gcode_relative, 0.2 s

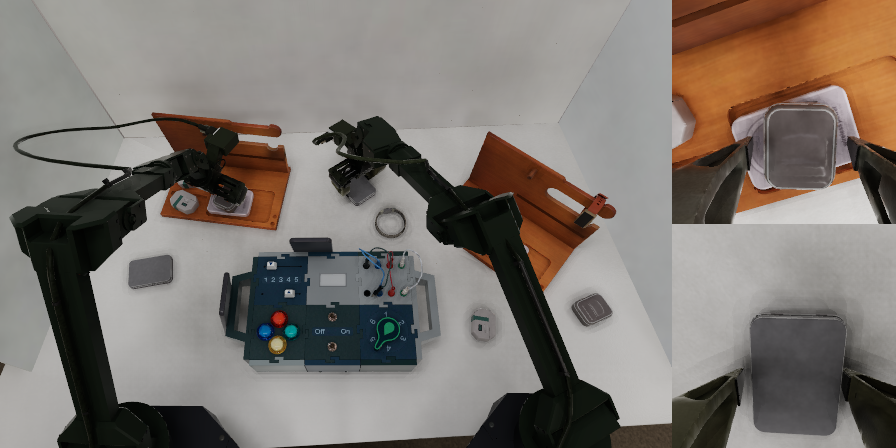R 539 -46 15, 7 12 -99, 58 -81 -5, 68. L 504 245 48, 25 -13 -96, -47 -88 0, 65. Camera -3 -1 871, 46 0 -89, -3 -100 -2

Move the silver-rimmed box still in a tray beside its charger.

T1 G91 G1 X-0.9 Y0.4 Z-0.1 A0.0 B0.0 C0.0 S68.2
T2 G91 G1 X0.0 Y0.0 Z0.0 A0.0 B0.0 C0.0 S65.5
